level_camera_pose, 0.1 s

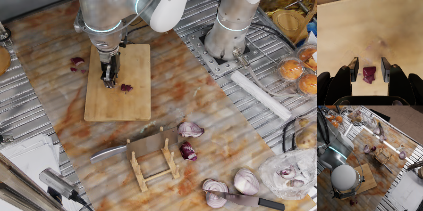R -124 943 580, 0 100 0, 15 0 99, 38. Camera 999, 4 89 46, 100 -4 0
R469736395500600500515500599038

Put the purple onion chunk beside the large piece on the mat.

R470736395500600500515500599038
